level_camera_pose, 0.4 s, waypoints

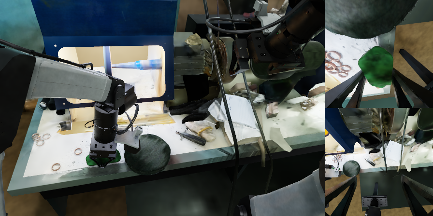R 234 226 404, -7 88 46, 99 0 15, 98. L -132 510 330, -14 99 -9, 13 -7 -99, 55. Camera 549, 6 67 74, 100 -9 0
R559557351493588546599500515098 L467628333486599491513493401055

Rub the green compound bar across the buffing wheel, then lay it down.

L483614337490599503466499406050
